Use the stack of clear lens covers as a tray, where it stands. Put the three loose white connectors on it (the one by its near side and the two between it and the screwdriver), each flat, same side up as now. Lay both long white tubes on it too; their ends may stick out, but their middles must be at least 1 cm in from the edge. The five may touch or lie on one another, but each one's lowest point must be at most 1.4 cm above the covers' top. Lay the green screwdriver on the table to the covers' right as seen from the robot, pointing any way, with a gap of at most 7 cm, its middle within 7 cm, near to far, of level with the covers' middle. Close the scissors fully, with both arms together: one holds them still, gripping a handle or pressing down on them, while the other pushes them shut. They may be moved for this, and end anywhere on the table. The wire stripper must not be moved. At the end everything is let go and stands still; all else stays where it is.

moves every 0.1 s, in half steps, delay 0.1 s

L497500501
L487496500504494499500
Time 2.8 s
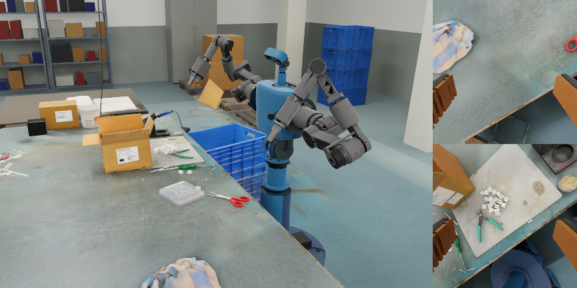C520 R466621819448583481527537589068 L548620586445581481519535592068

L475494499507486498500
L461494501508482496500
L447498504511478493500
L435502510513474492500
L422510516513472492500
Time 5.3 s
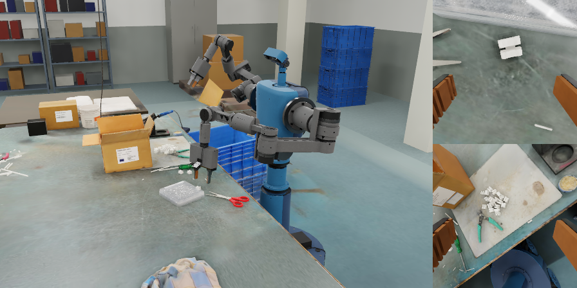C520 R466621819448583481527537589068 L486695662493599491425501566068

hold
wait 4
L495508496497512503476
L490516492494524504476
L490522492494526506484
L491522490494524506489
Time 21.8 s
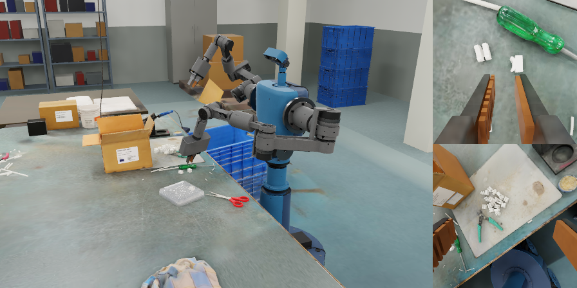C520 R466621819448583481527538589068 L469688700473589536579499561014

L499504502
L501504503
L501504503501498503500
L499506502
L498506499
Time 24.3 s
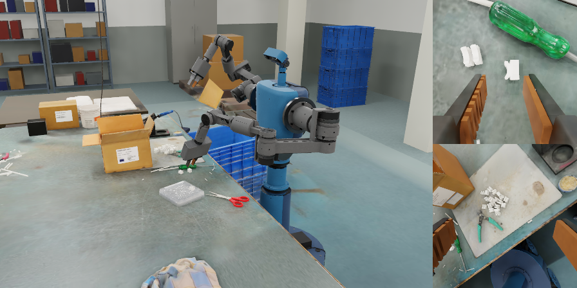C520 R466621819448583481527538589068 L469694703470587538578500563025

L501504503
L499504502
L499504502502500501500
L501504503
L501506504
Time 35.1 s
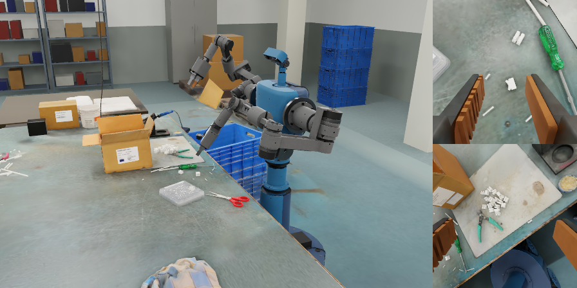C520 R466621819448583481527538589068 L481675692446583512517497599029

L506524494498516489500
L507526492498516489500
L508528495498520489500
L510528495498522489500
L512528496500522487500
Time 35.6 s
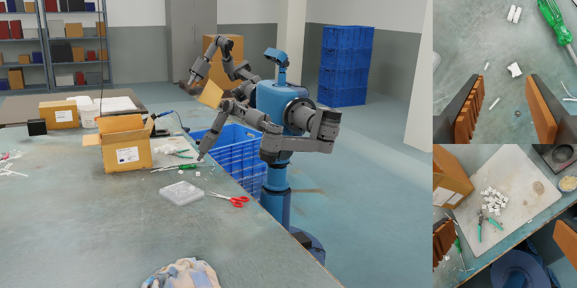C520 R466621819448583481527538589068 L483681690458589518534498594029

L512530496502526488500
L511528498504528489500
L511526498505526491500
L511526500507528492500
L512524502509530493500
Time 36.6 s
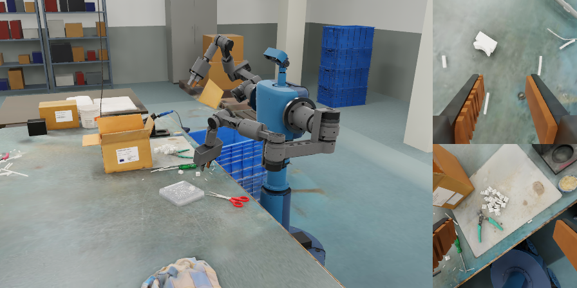C520 R466621819448583481527538589068 L488694691486587547579481558029

L501508504518524504500
L499506504519522507500
L496504501517520511500
L494502500517518511500
L492500499519518513500
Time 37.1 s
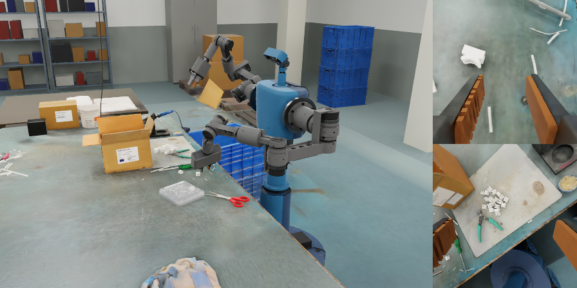C520 R466621819448583481527538589068 L488695692492578562591480537029

L490498498517516512500
L489498496515512512500
L489498496514510514500
L489498494514508516500
L488496493512508515500
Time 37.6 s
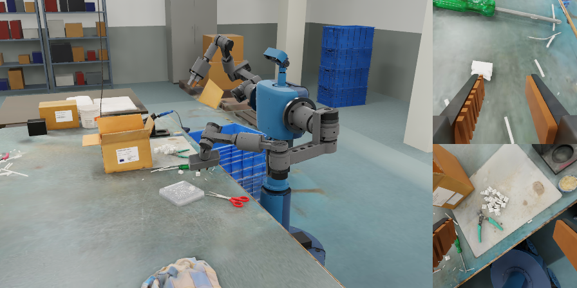C520 R466621819448583481527538589068 L485694691491566575597490521029

L488496493510506512500
L489498494509504510500
L491498495507504509500
L491498495505502508500
L495498496504502506500
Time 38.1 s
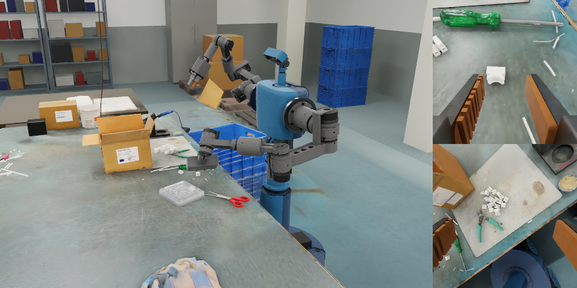C520 R466621819448583481527538589068 L482693690488559580599499516029

L497500497
hold
hold
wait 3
L497508509
L496518518500502500500
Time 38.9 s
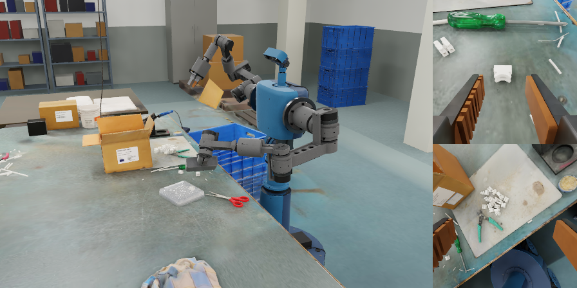C520 R466621819448583481527538589068 L481694689487558581599500516029

L497520520
L497520520500504500500
L496518518
L497514514
L498510510
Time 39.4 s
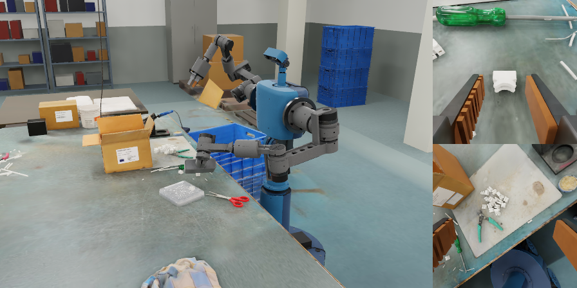C520 R466621819448583481527538589068 L480699694489558581599500514029

L499508508
L499508508
L499508508
L500508506
L499506504
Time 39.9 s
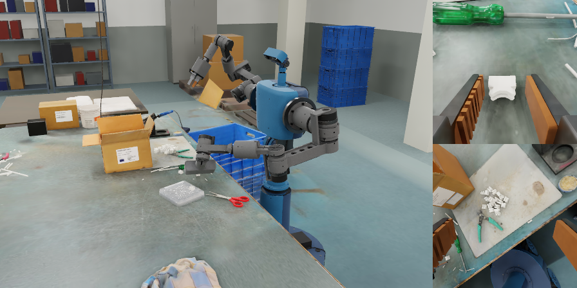C520 R466621819448583481527538589068 L480701696489558581599499514029

L499504504
L499502504500502500472
L499502502500502500471
L502500501500500500483
L500500500500500500483
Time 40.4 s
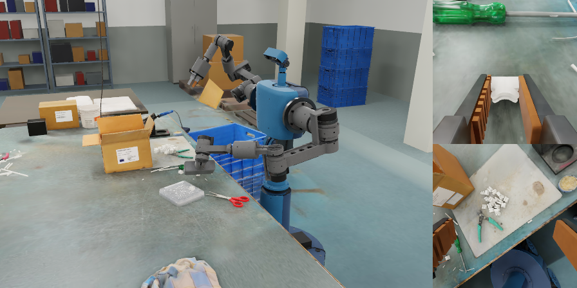C520 R466621819448583481527538589068 L480701696490558581599500513018

L500500500500500500483
L500454500
L500408500
L499438497
L499484497
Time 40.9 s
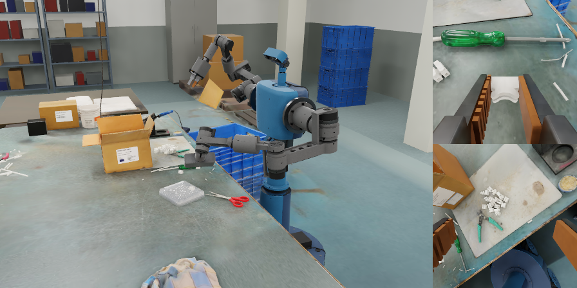C520 R466621819448583481527538589068 L480691697489558581599500513018

hold
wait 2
L500494489491502501490
L497490478482506504490
L494488475479508505490
L497492486486504503490
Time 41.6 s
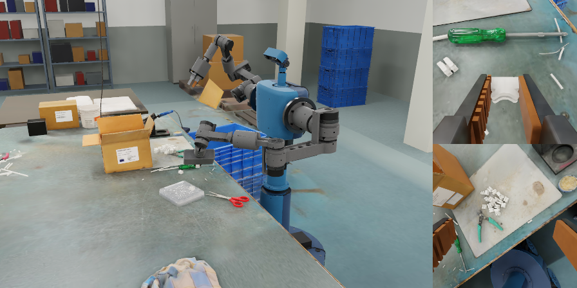C520 R466621819448583481527538589068 L479688693491566575600503509018

L497494484486504503490
L496494475482506504490
L495494473480506503490
L496496482485504501490
L496498482484506503490
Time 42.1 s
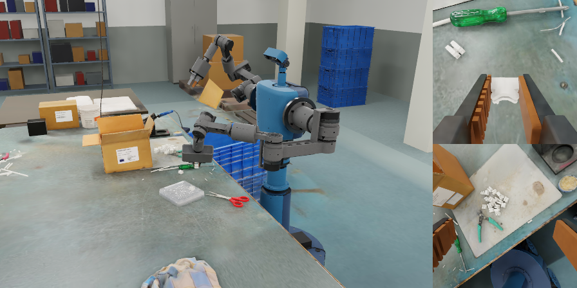C520 R466621819448583481527538589068 L478687688492575566600506505018

L496498475482506504490
L495496473480506503490
L496498482484504503490
L496498482484506503490
L495498473482506504490
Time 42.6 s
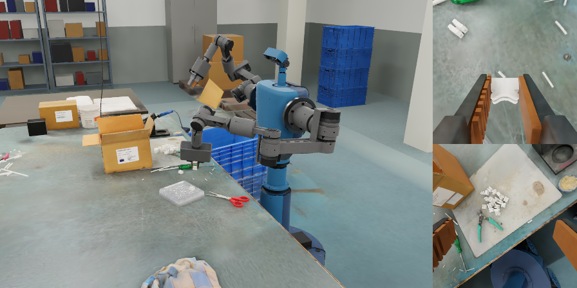C520 R466621819448583481527538589068 L477687682493584553600510499018

L495498473480506503490
L497498480486504503490
L496500482486504503490
L494500475480506503490
L495498473478508503490
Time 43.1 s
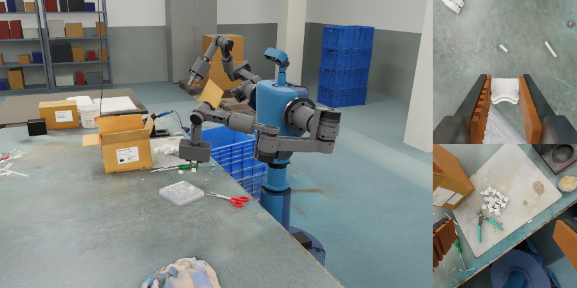C520 R466621819448583481527538589068 L476687674492593537599512491018

L498498482487506502490
L498500482486504503490
L496500475482506504490
L496500471480506503490
L497500480484504503490
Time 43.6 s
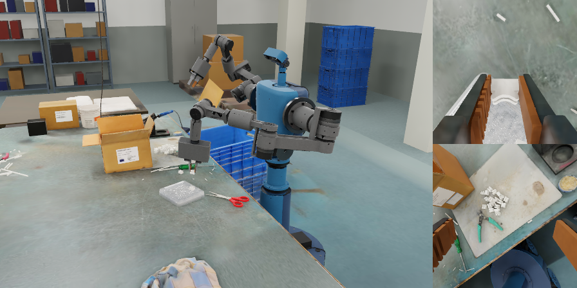C520 R466621819448583481527538589068 L475687668491597522598513484018

L496500482484506503490
L494500475482506504490
L495500473480506503490
L497500480486504503490
L497502480486504503490
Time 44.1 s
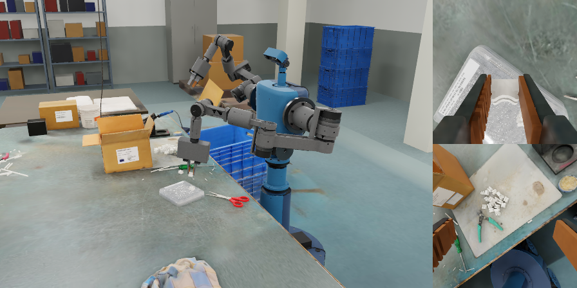C520 R466621819448583481527538589068 L474687663489599508596513477018

L495502473480506503490
L494502470478506503490
L496502482487504502490
L498502482486504503490
L496502475482506504490
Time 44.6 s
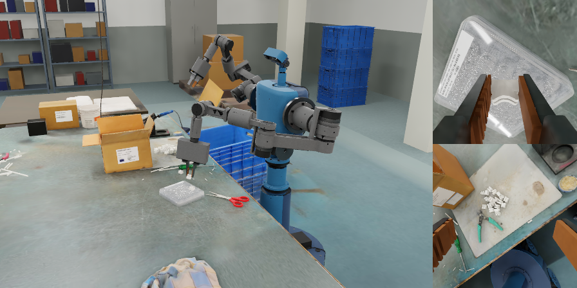C520 R466621819448583481527538589068 L472687656486599493595512471018

L495504473480508503490
L497504480484506503490
L496504482484504503490
L494504475482506504490
L495506473480506503490
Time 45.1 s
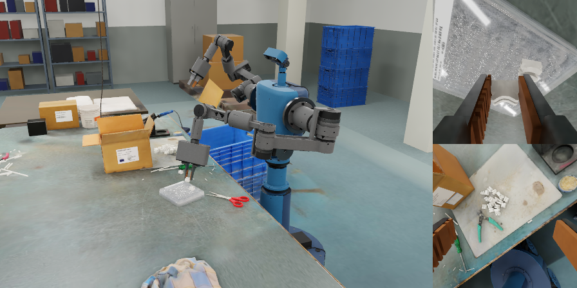C520 R466621819448583481527538589068 L471688650482596478593509464018

L497504480487504502490
L498506482487506502490
L496508475480506503490
L495510473477506505490
L498508482486504503490
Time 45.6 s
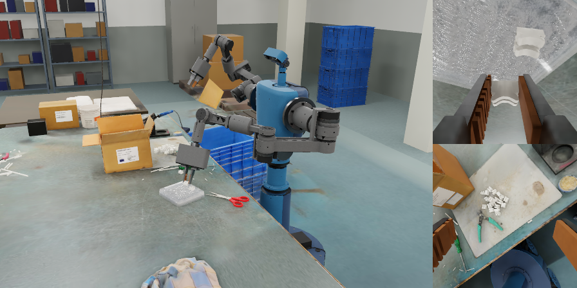C520 R466621819448583481527538589068 L470690643478590463591505458018

L497510484487504502490
L497514480480506501490
L497518478480508503490
L497512486486506503490
L499512491
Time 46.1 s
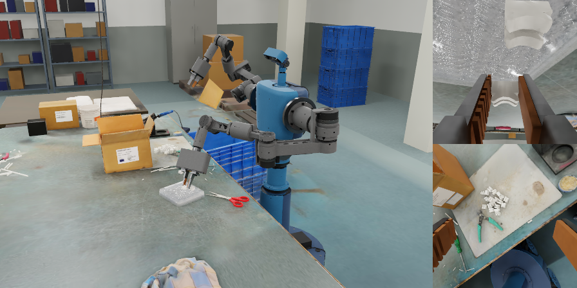C520 R466621819448583481527538589068 L469693639473583451588501452018

L500516494
L499514496
L499510497
L500504500500498500514
L500502500500498500514
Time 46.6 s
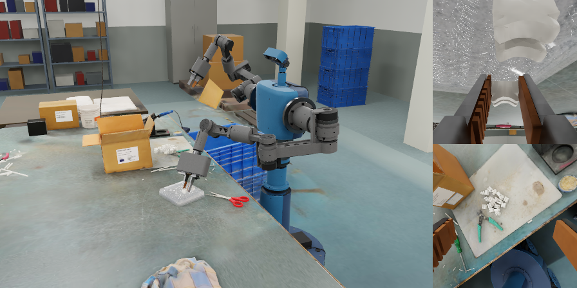C520 R466621819448583481527538589068 L469696637473582449588500452022

L500500500500500500506
hold
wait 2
L500458500
L500416500
L498418510510492502500
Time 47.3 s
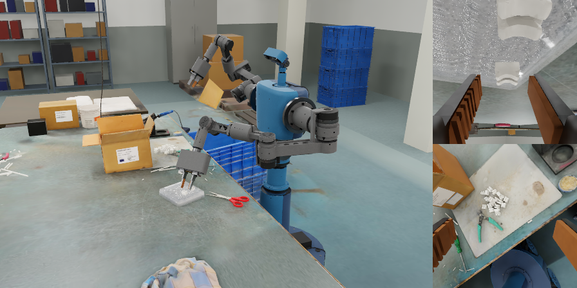C520 R466621819448583481527538589068 L469690638473582449588500453032

L497436520518484504500
L497442525519482505500
L497442526519482505500
L498466516512490502500
L500490506
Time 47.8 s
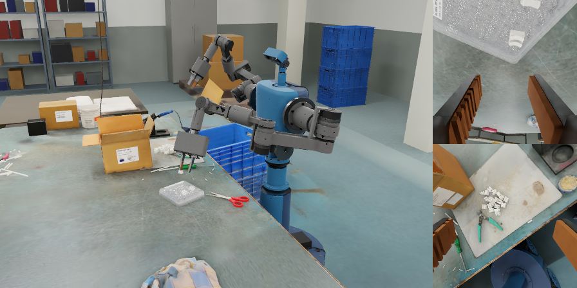C520 R466621819448583481527538589068 L468674642476588458593509466032

hold
hold
hold
L499502502502498501500
L495508509505496504500
L489514517509492510500
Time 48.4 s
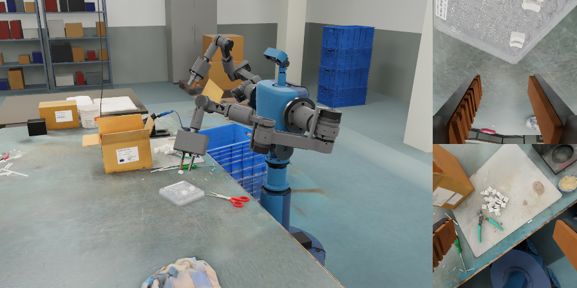C520 R466621819448583481527538589068 L468673643476588460594511468032

L485522529515488512500
L481528536521484514500
L479534546526482518500
L480536555530480517500
L481538559534474517500
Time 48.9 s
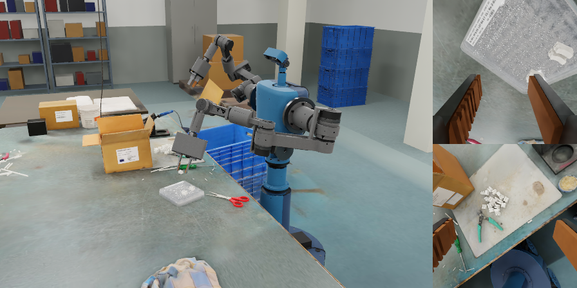C520 R466621819448583481527538589068 L464680653469591472595527484032

L483538566539472516500
L485536571541472515500
L486532574543468511500
L491530578546468508500
L495526579547468506500
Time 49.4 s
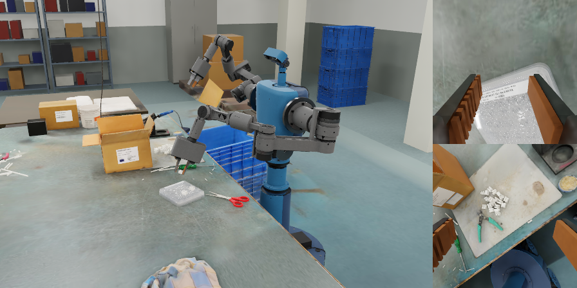C520 R466621819448583481527538589068 L460689671461592497589538524032

L499522574545466504500
L501518573544468501500
L503512567543470499500
L507508562540472495500
L508506554536476494500
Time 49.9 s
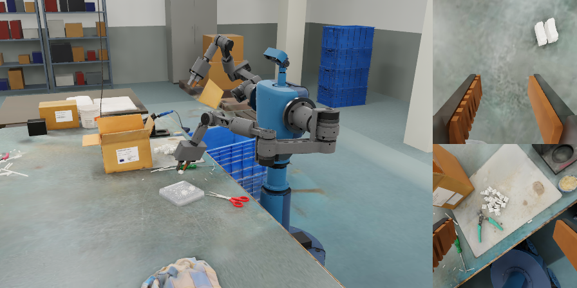C520 R466621819448583481527538589068 L460694691457587522574521563032

L507504545532480494500
L506502536525484494500
L503500527517488495500
L503500516510492497500
L501500504
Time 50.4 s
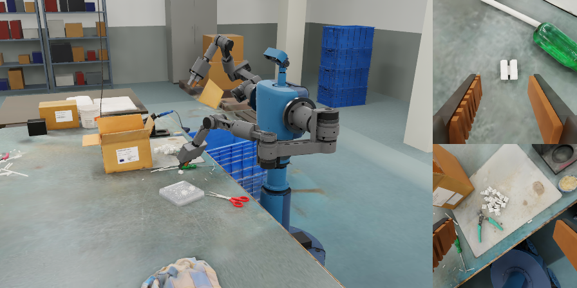C520 R466621819448583481527538589068 L461694700456583535564501577032

hold
hold
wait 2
L494510504500500500495
L488520509500498500495
L488524510
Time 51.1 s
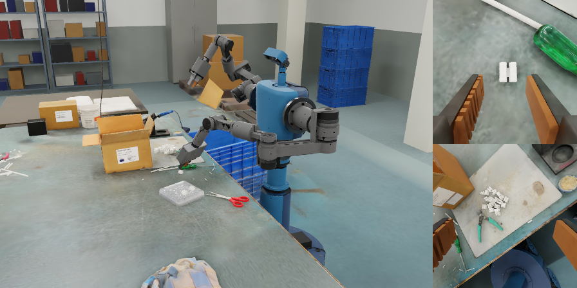C520 R466621819448583481527538589068 L460696701456583535562500578028

L491518507
L494512506
L494510506
L496510505
L496510505
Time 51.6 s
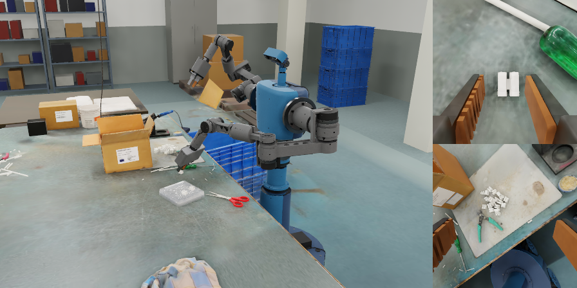C520 R466621819448583481527538589068 L458700703456583535562500578028

L495510502
L496508505
L497506503
L499506504
L499502502500500500472
